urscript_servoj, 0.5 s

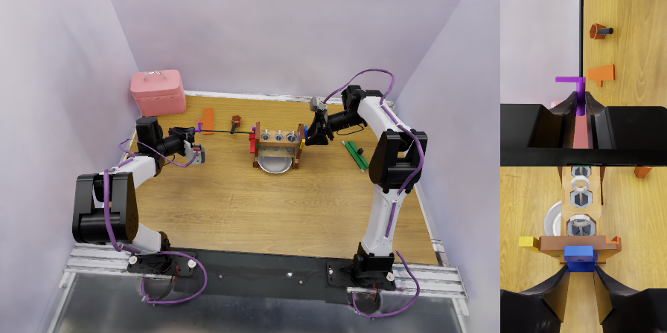R joints 4 125 109 -69 -59 -85, 427 -145 127, -2 86 -50, 100 2 0, 34. L joints 7 82 39 17 46 93, 405 256 151, 69 -64 -32, -43 -1 -90, 12. Camera -171 36 843, 54 2 -84, 6 -100 2
servoj([0.0687, 2.1888, 1.9093, -1.2117, -1.0330, -1.4800]) # right
rq_move(156) # right
servoj([0.1157, 1.4353, 0.6774, 0.2894, 0.8095, 1.6190]) # left
rq_move(221) # left

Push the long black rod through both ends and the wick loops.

rq_move(255) # right
servoj([0.0964, 1.4281, 0.6881, 0.2690, 0.7746, 1.6025]) # left
rq_move(255) # left
